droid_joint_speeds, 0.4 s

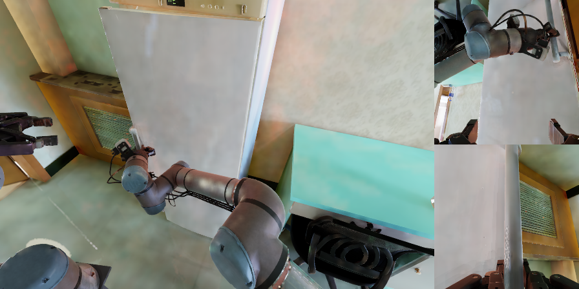R joints 150 -20 44 -177 -123 16, 511 414 147, 85 38 -37, -41 91 0, 24. L joints 116 -141 135 -125 -152 47, 242 451 452, 65 -67 -35, 72 70 0, 87. Camera -112 18 773, 74 6 -67, 11 -99 3

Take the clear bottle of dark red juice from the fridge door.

[0.10, -0.35, 0.74, -0.41, 0.26, -0.12, 1.00, 0.00, 0.00, 0.00, 0.00, 0.00, 0.00, 0.00]
